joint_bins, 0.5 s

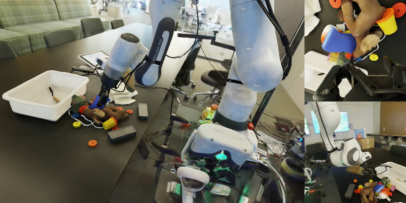R joints 4 25 -11 -138 -42 188 11, 565 3 132, 39 -1 -92, -41 89 -19, 64. Camera 182 641 604, 17 -83 -52, -95 -28 14

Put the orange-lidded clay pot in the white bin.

180 134 79 102 138 162 100 195
